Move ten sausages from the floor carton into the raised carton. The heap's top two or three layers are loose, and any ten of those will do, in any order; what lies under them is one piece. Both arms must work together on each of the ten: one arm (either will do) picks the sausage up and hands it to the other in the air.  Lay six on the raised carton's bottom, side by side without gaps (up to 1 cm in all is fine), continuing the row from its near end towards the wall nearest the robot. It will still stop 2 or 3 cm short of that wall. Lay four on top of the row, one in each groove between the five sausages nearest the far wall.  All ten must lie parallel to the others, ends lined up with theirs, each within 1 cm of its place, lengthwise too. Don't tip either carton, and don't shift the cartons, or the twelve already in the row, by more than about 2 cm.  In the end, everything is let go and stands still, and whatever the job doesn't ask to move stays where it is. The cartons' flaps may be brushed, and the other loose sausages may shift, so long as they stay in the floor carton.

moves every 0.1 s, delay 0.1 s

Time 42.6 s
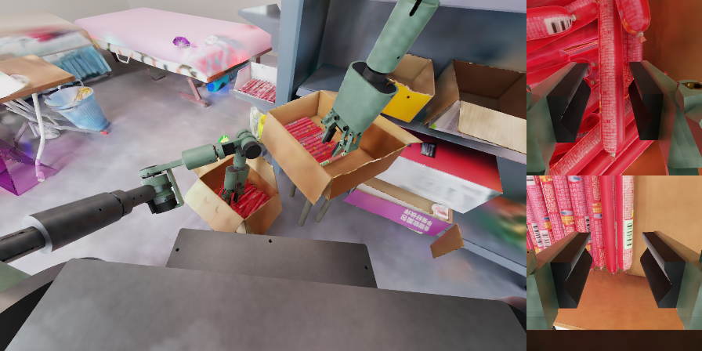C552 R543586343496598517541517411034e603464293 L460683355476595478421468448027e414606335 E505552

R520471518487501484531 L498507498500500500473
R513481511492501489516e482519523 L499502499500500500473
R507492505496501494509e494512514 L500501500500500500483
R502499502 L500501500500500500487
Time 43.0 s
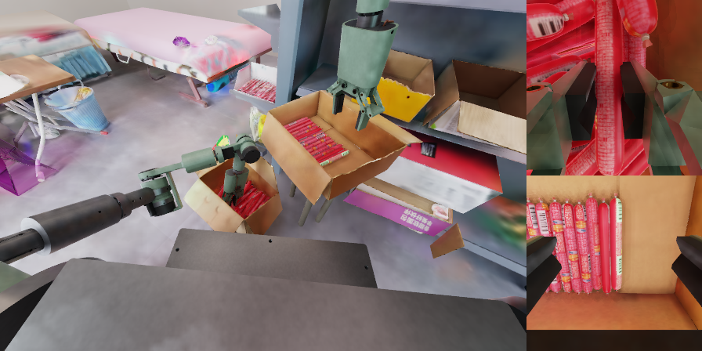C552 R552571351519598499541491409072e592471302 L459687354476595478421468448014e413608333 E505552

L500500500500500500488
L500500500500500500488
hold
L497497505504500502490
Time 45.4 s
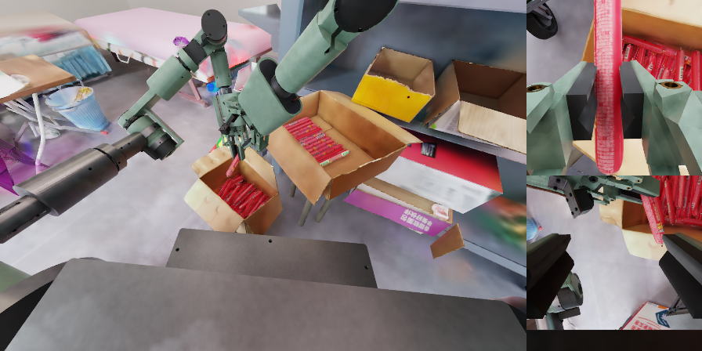C552 R480574343454579541557562446058e579464288 L476610359514587452414535538013e414570353 E505552

L514440498486523483490
L511455499490517487490
L508468496496508492490
L504485497498503496490
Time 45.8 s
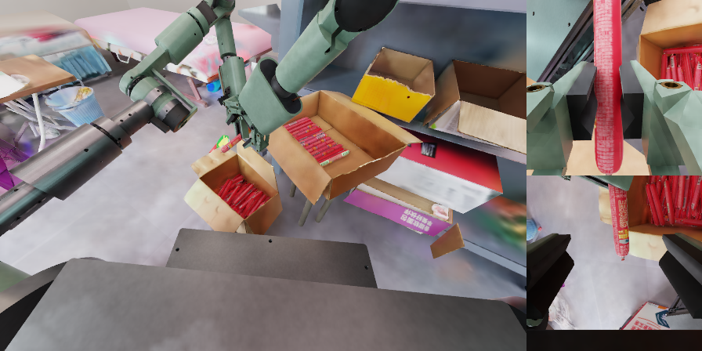C552 R480574343454579541557562445058e579464288 L481589358515574434439559552013e429549353 E505552

L501496499e515508496
Le514507496
L502501498
hold
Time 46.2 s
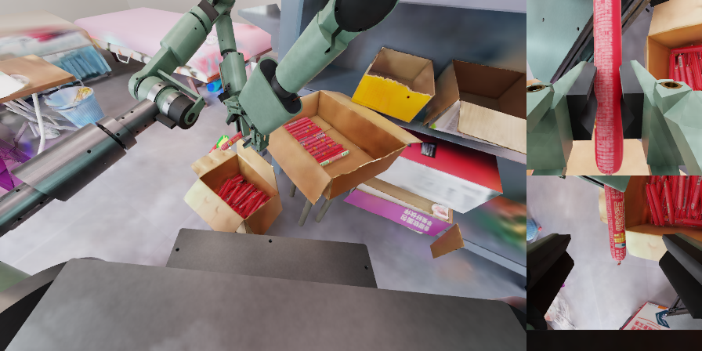C552 R480574343454579541557562446058e579464288 L482587357516572433441562553013e433550351 E505552

hold
hold
hold
hold
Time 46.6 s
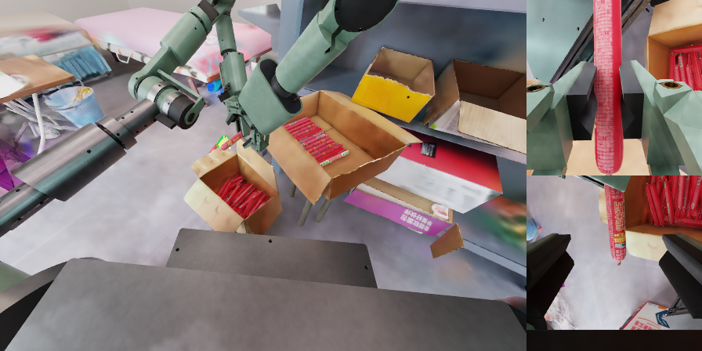C552 R480574343454579541557562446058e579464288 L482587357516572433441562553013e433550351 E505552

hold
R495507504502498498473
R491514507503497497473
R487524510503497496482
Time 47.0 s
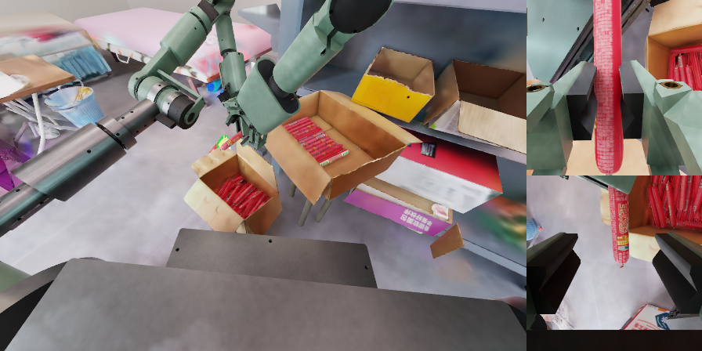C552 R479576345455578542558562447040e577465288 L482587358516572433441562552013e433550351 E505552

R484529513503497496500
R487524510502498498500
R492517507
R497509504500500500470
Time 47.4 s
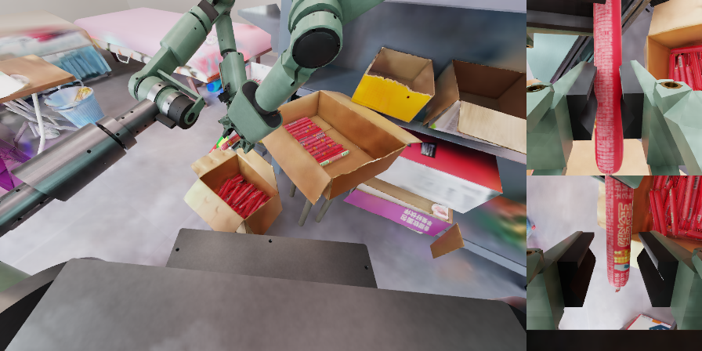C552 R473585349456579543562561452029e567470291 L482587358516572433441562552013e433550351 E505552

R499503501500500500470
R500500500500500500480
R500500500500500500486
R500501500500500500486
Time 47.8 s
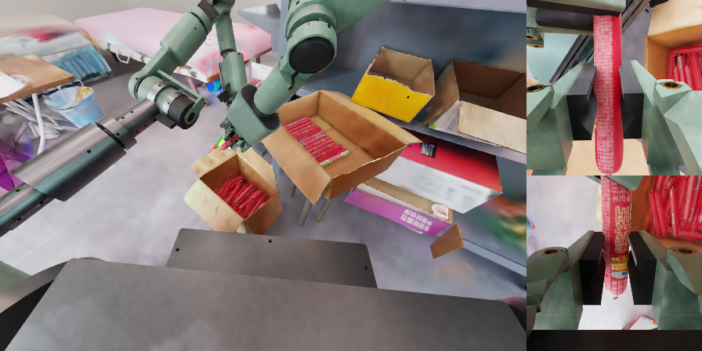C552 R473587350456579543562561451014e566471292 L481587358516572433441561553013e433550351 E505552

R500501500500500500486
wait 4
L500499501501500500540
L499498502500500500540
L495495511505500502540
L491492520510499503538
R508490497 L487499521514498504524
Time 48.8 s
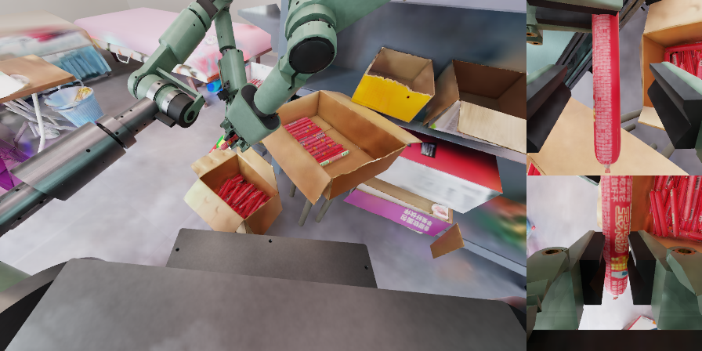C552 R473587350456579543562561452014e567470292 L480586360515576437440558555057e433550351 E505552

R516480493499501499490 L484508520517498505514
R536477499495507497490e538489504 L483527507516498505500
R552479503491511495490 L483542496515498505500e476559500
R562486507489514494490 L483554490515498505500e470563496
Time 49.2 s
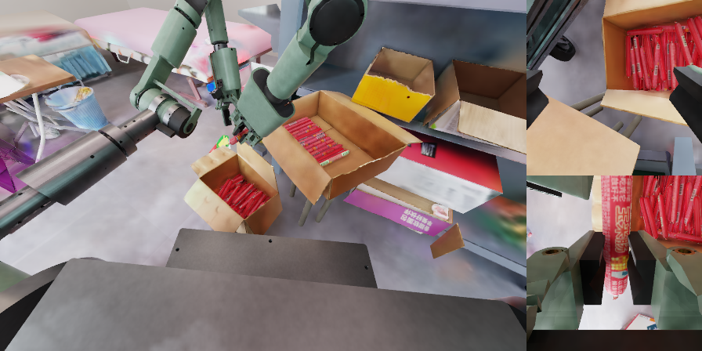C552 R484579349462582542561557445014e577467292 L474591366512590457434539564075e428560352 E505552

R565493508487516494490 L482558488516498505500
R566495502489514494490 L481559487516498505500
R566494497491511495490e538491491 L481558487515498505500
R566499491492510496490 L482555488515498505500e467545484
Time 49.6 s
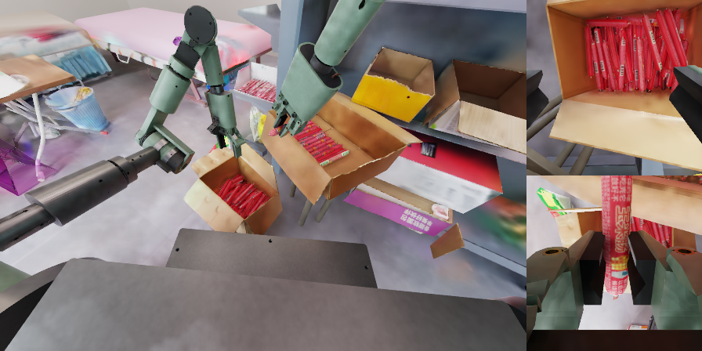C552 R511577350478591534553540425014e594465294 L467615361506598480430518569075e418585347 E505552

R566504487492511496490 L483553488515498504500e465538485
R554519479492509496490 L486540491511499503500
R542533473493508497490 L491528493507499503500
R525532476496505497490e497497495 L496513498503499501500
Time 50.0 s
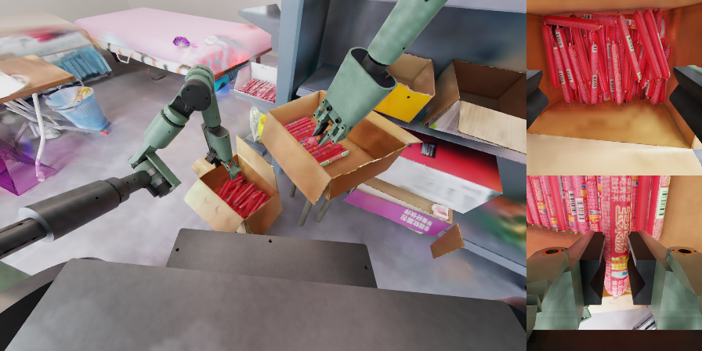C552 R534579345486595527544530416014e606463290 L461633357501600497427502569075e408600341 E505552

R512524483498503498490e490497496 L499504499
R504513492
R502504498 Le496497503
Le496497503
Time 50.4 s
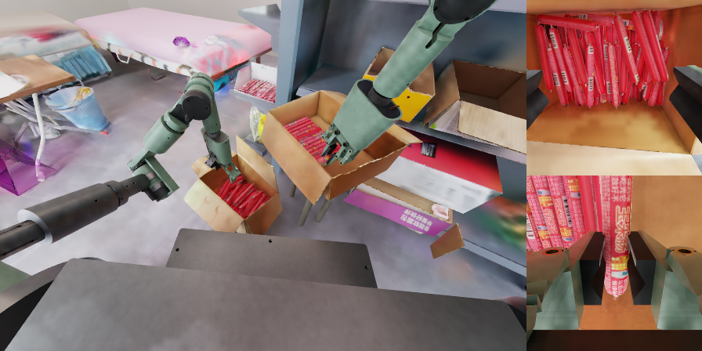C552 R541590336490597522541524412014e604462290 L461636357500600500426500568075e406602340 E505552

hold
hold
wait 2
R500508500 L499512501502495504493
R500516502 L499525502504490508493
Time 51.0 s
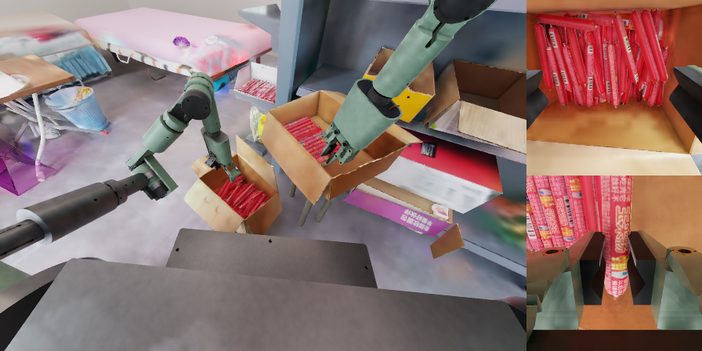C552 R541590337490597523540525412014e604462290 L460636357499600501425499566075e406602340 E505552

R502519502 L497544503505486512485
R502518502 L496557505506483514491
R501514502 L495561504505487511494
R500510501 L494560504503491507500
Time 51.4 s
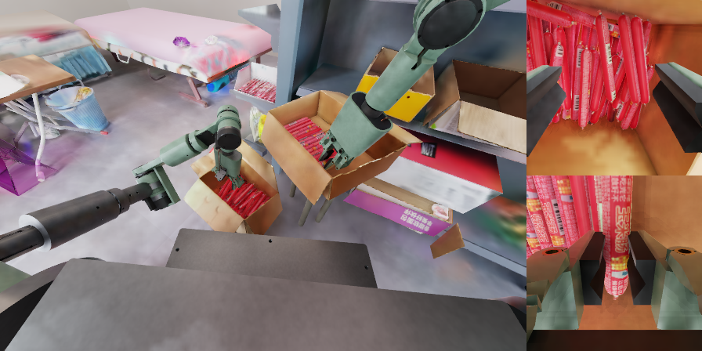C552 R541597338490597523540525412014e601464293 L459655359482598507415481549058e409607336 E505552

R500505500 L494546503502494505500e495509492
R501502500 L495532501501497503500e496504497
R500501500500500501514 L498515501
R500501500500500501511 L499504501
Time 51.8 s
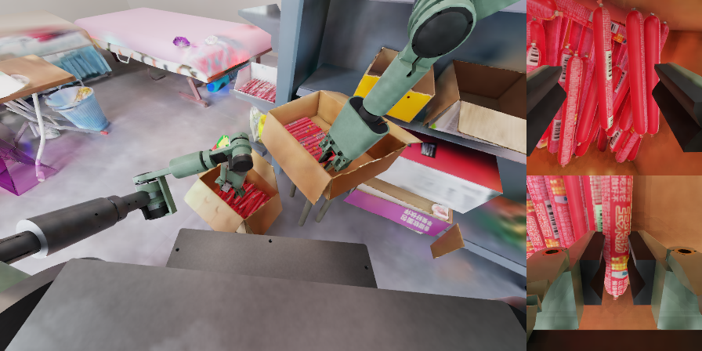C552 R541599338490597523540525412014e600464294 L457672360475597507413474542057e408611332 E505552

R500500500500500500509
hold
hold
hold
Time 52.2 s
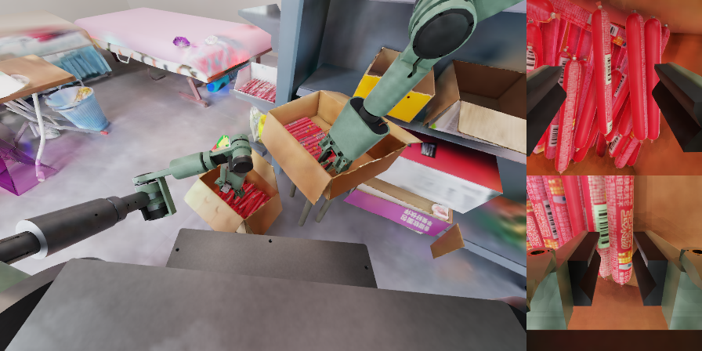C552 R541599338490597523540525412022e600464294 L457673360475596507413474542057e408611332 E505552

hold
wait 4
R500490499 L498512501499499499471
R501480498 L497523503498499497471
R507464502496500495515 L495530503498499497479
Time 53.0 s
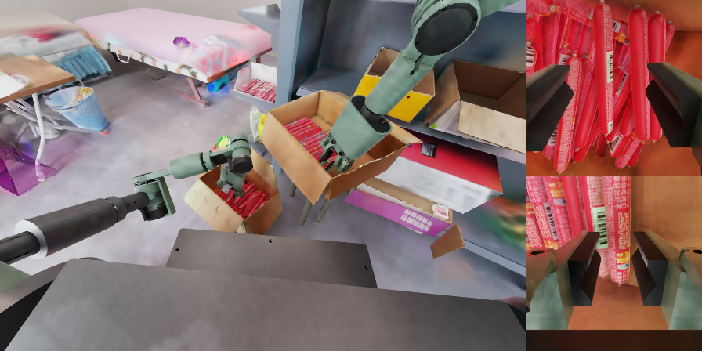C552 R542597338490597523540525412022e601464293 L457675361476597506412476541039e407612331 E505552

R513452507492500491515 L494533502499499498500
R520452516488502486538 L494525501499500499505
R527458522485502481529 L496516500
R521471518487502485531 L498508500500500500474
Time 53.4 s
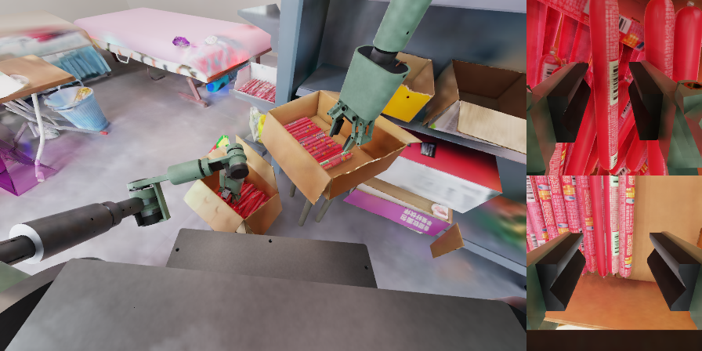C552 R549578343507599510543506410051e602465294 L455687362479598505411479541027e403615329 E505552

R514481512491502489516 L499502500500500500474
R507492505495500494509 L500500500500500500484
Re502506507 L500501500500500500487
Re506503504 L500500500500500500487
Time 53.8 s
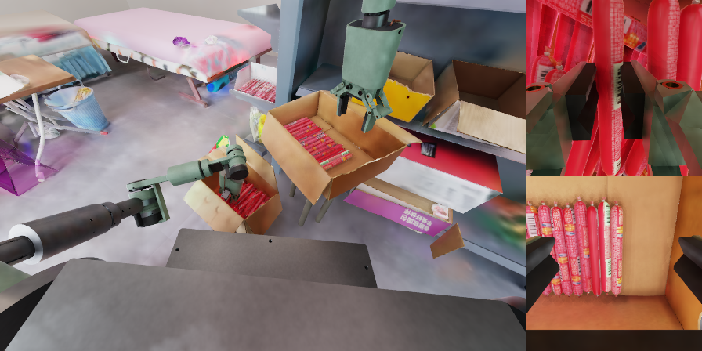C552 R554571347520598498542490410073e593469301 L455688362479598505411479541014e403615328 E505552

L500500500500500500488
hold
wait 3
R493499501502499502500 L501491502
R485498502504497504500 L502481504
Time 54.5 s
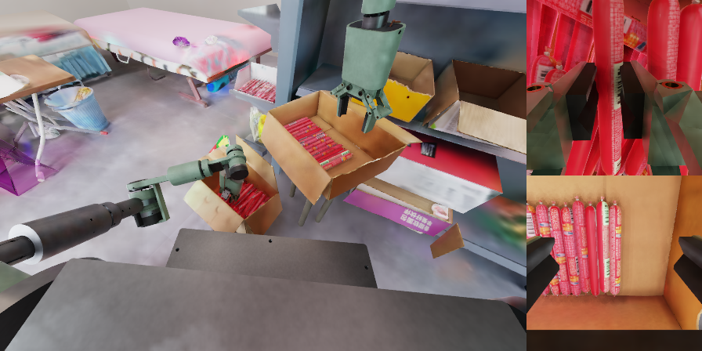C552 R553571347520598498542490410073e594470301 L455687362479598505411479541014e403615329 E505552

R474496504507495508495 L506463505499500498490
R465495505509494510495 L510450506498501496490
R458495505510492511491e508496494 L515441502495504490490
R454496506511491512494e508497495 L518438496492506486490
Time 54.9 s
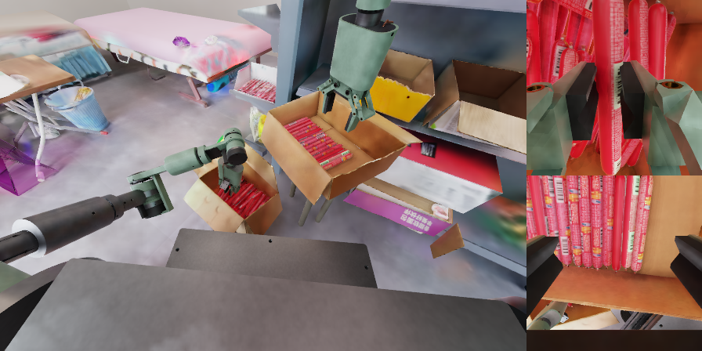C552 R541570349508599510549505413068e596468298 L458671363484599502411485543014e404610334 E505552

R453498507511491513493 L518436494491506485490
R453500507511491513500 L518436493491506485490
R453502506511491513495 L517435492491506484490
R453504506511491513500 L516435492491506484490
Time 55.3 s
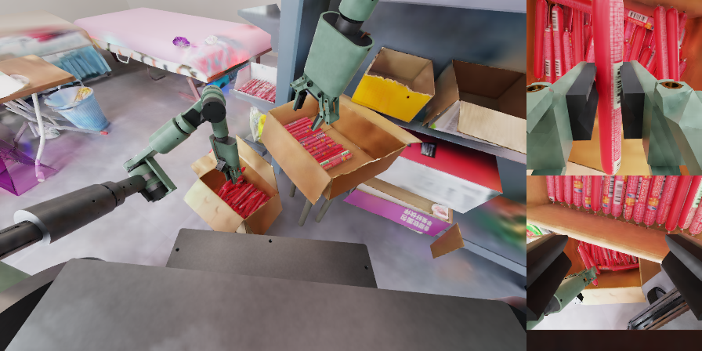C552 R521569352487596526557529423060e598466297 L465644360505599489415510551014e403601341 E505552

R454506506511491513500 L513435492491506484490
R454508506511491512500e489498496 L512434492491506485490
R458509505510491511500e485498496 L511434492491506485490
R463509504509492510500 L510434491491505484490
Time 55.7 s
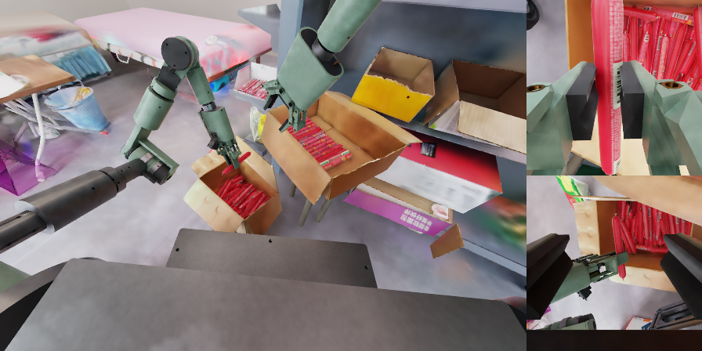C552 R501572355465586538558551437059e595466296 L471617356526593474425537555014e405592347 E505552

R475507503507495507500 L509437491491505485490
R483505502504497504500 L509440492492505486490
R492503501502498502500 L507455495494504490490
R498501500 L504470496496502493490
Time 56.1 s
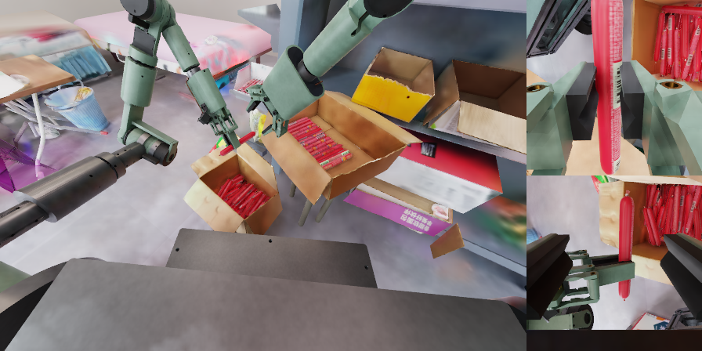C552 R492574356455579542557562446059e590466295 L475592353542582461439558554014e406583351 E505552

L502486498498501497490
L500497500
hold
hold
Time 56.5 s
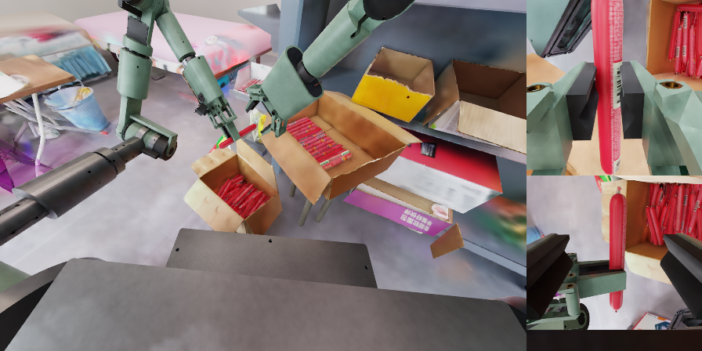C552 R491574356454578542557562446059e590466295 L476586352545579458442562553014e407580352 E505552

hold
R495508502499501500472
R490515505499501500472
R485524509499501500481
